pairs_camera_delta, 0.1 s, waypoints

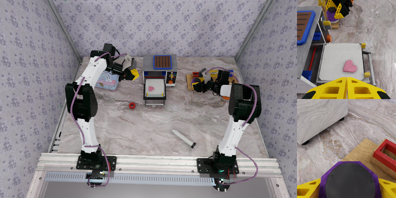R 303 -106 1060, -60 -27 76, 73 -57 37, 52. L -63 -125 896, 88 25 41, -1 86 -51, 0. Camera 906, -2 -53 -85

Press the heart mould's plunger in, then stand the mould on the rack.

R: position x=-3 y=-10 z=+1 rotation rx=+1.6 ry=+1.6 rz=-0.5 grip=-12 | L: position x=+0 y=+1 z=+1 rotation rx=+0.0 ry=+0.0 rz=+0.2
